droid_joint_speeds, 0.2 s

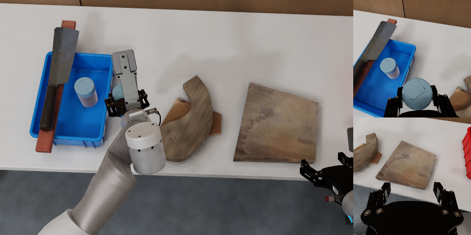R joints -3 42 8 -122 52 61 -6, 465 -293 196, 74 19 -64, 25 -97 -1, 72. L joints -39 4 36 -83 -68 35 79, 605 131 174, 72 29 -63, 35 -94 -3, 48. Camera 115 -13 1123, 42 2 -91, 5 -100 0

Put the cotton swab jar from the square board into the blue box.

[0.00, 0.00, 0.00, 0.00, 0.00, 0.00, 0.00, 0.00, 0.25, -0.61, -1.17, 0.20, 1.08, 0.24, 0.00, 0.51]
